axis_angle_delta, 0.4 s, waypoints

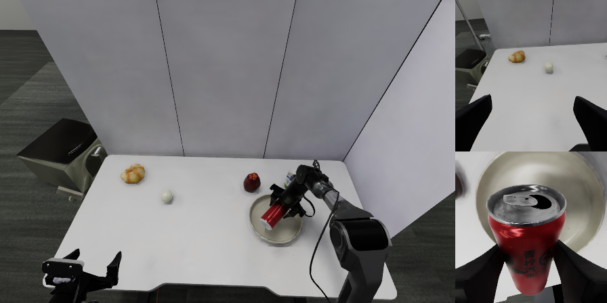R 364 -209 99, -1 25 -97, -67 -72 -18, 56. L 120 312 259, 88 4 -47, 0 -100 -7, 100. Camera -73 -28 881, 68 2 -73, 4 -100 1

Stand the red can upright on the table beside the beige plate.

right position: -0.3 -0.3 1.5; rotation: -0.78 -0.61 -0.16 3.7; gripper: 5.1
left position: 0.0 0.0 0.0
